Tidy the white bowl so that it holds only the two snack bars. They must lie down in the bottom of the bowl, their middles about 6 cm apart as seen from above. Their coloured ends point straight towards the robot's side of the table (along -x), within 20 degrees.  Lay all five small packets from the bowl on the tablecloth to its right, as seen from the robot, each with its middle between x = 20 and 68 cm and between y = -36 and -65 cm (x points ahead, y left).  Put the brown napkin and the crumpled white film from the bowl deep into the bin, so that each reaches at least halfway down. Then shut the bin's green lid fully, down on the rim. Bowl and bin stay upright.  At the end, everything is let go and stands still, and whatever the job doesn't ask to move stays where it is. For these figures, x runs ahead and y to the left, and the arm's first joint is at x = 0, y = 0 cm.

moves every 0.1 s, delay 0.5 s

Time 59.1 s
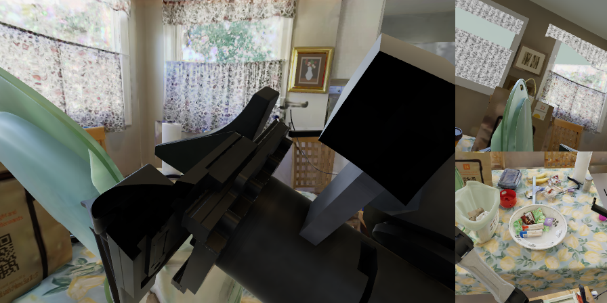C513 R482514295416460537550469581072

R519510537464499506500
R517515532467498506500
R516520529467496506500
R518524529467495506500
R518527529467493506500
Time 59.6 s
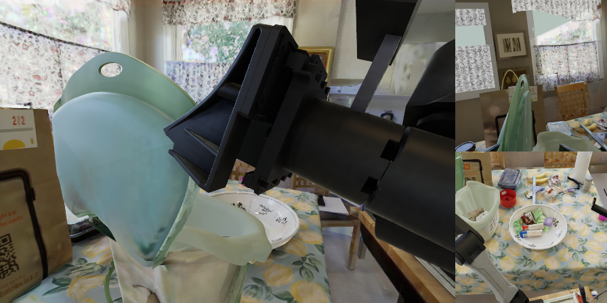C513 R493509308420476554552516584072

R517529527467491507500
R516532522469490507500
R514531517470489508500
R513529513473490509500
R511526510475491511500
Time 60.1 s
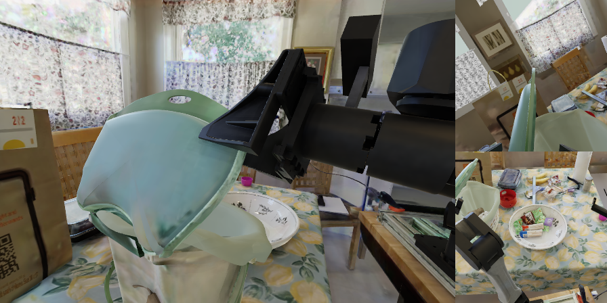C513 R500514320420492559547552571072

R508514505481493509500
R504498500486495509500
R501487497490496509500
R501486498492496508500
R502487498493496507500
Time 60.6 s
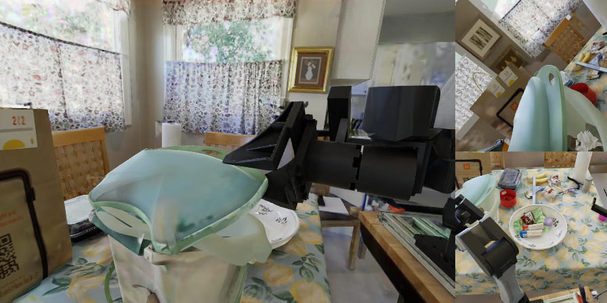C513 R506527330417504555539574554072

R502488498494496506500
R502489500495497505500
R502491501497499504500
R502495502
R502500502
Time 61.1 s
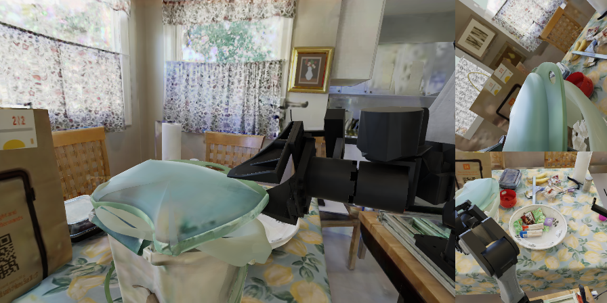C513 R507532332416507553536580547072

R501503503
R501502503
R501502502
R501502502
R501502502
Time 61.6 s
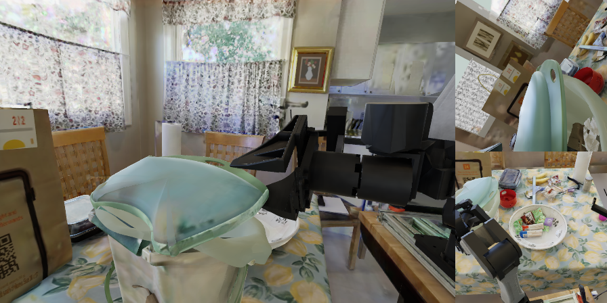C513 R507528330413505549529585544072

R501502502
R500502502
R500501501
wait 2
R503506501498501501500
R506510502496501502500
R508514502494500504500
R508514500492500505500
R507511498493500506500
R506510496494500505500
R506511495496500504500
R506513495497500502500
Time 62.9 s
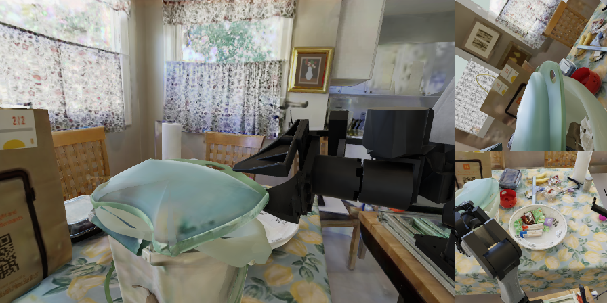C513 R509531331413505550530585543072

R507515491
R508515489
R511514486
R513512485
R514510484
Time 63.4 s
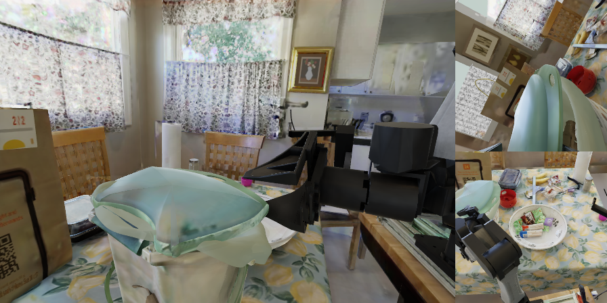C513 R512534333414504551527589538072

R513506485
R511503487
R507500491498500502500
R507499493
R508499493
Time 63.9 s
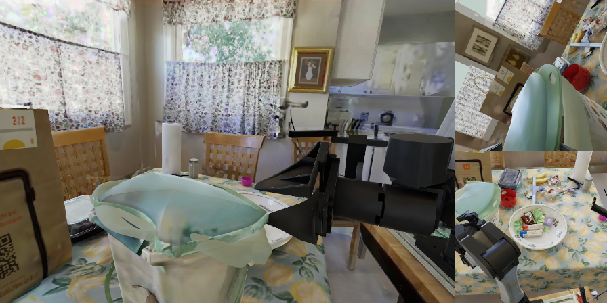C513 R517537330414504551527588538072

R509500491
R509500491
R509501492
R507501494
R504500495
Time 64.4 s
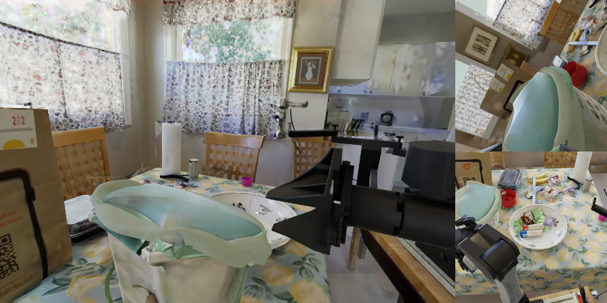C513 R520539328414504551527588538072

R502500495
R502501495
R501501495
R501501495
R501501495
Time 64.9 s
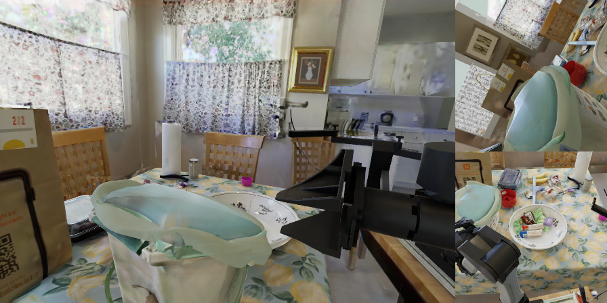C513 R523538326414504551527589538072

R501501497
hold
hold
hold
hold
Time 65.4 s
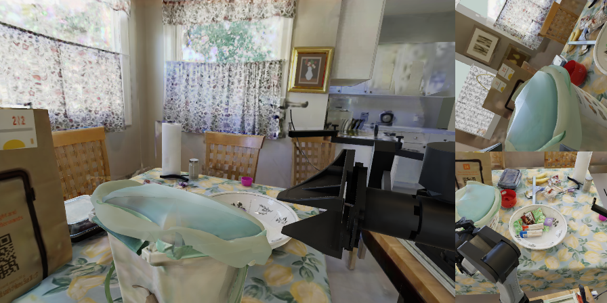C513 R523538325414504551526589537072

R506501506
R512501511500501498500
R515502518500501496495
R513503522500502494495
R511512527501503490495
R509522531502503486495
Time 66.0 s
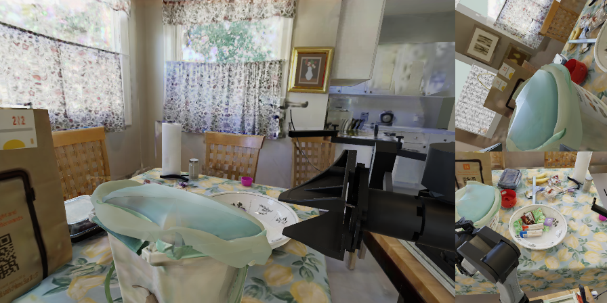C513 R523538325414504550526589537072

R507529533502503482495
R505532532501503480495
R503534532500503478495
R502534532499503477495
R498530531497503476495
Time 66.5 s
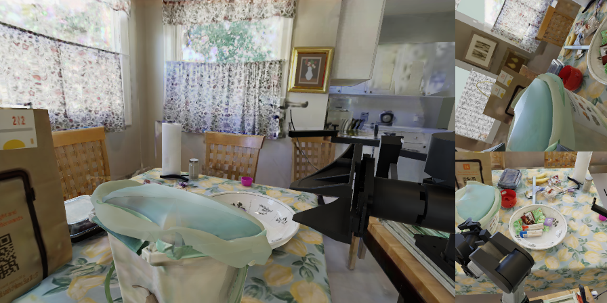C513 R529536332416506553527590533064

R495524530495504477500
R493522529494504476500
R494526529493505474500
R495533529493505471500
R498538529492505469500
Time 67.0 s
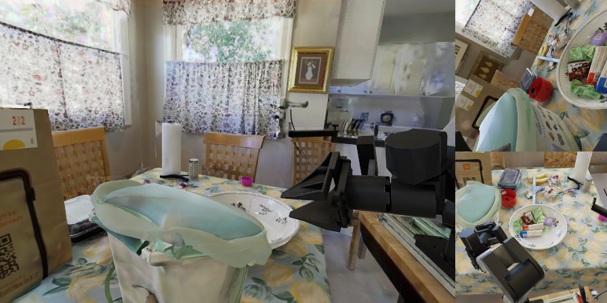C513 R531545348424522561548583529050

R499539529491506469500
R500537529490506469500
R500535527489507470500
R501534527489507470500
R503535525489507470500
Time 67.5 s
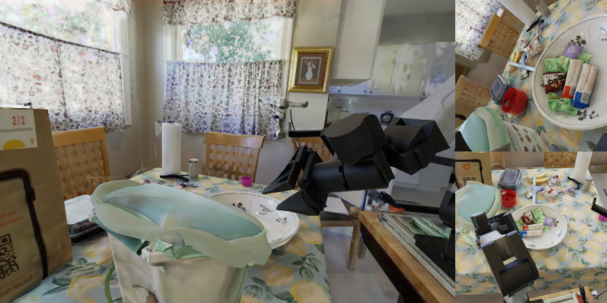C513 R527550362439542568568571517050

R505535524488507471500
R507536522488507472500
R508535520488507473500
R509534517488507475500
R510533515488507476500
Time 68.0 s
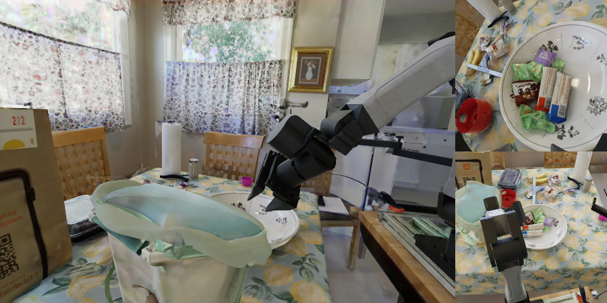C513 R523559375462561569586551503050

R511531512489507478500
R511530510490506480500
R512526506491505483500
R513523504491505485500
R512516501493503488500
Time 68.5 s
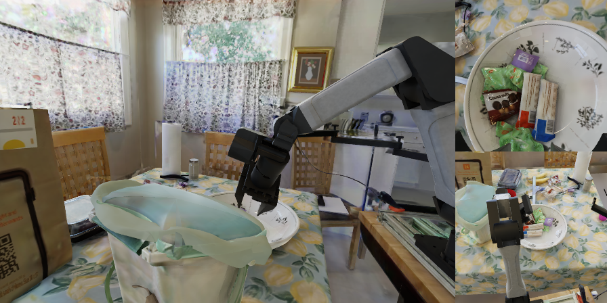C513 R519570387490575565597523488050

R510511499494502492500
R509508498495501494500
R507507498495501495500
R506507498495501496500
R505507499495501496500
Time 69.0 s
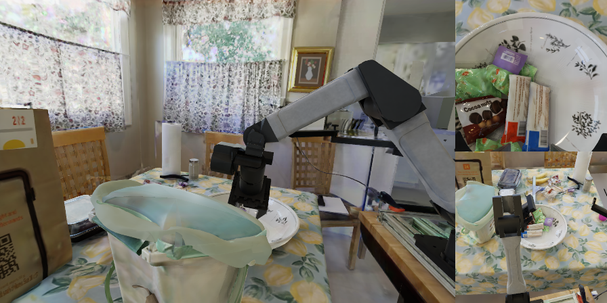C513 R519578392507579560598506481050

R504506499496501497500
R503505500497501498500
R502503499
hold
hold
